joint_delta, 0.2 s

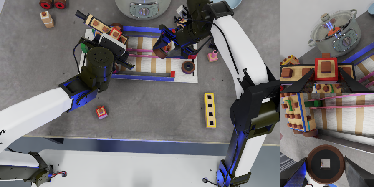R joints 16 114 105 -66 -39 29, 389 -78 159, -2 66 -75, -12 -74 -66, 51. L joints -44 87 56 13 -35 21, 394 70 224, 95 -13 -29, -26 -83 -49, 31. Camera -2 -28 795, 35 2 -94, 3 -100 -1

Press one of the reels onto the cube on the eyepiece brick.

R513475464522460579459 L461479422606491562469
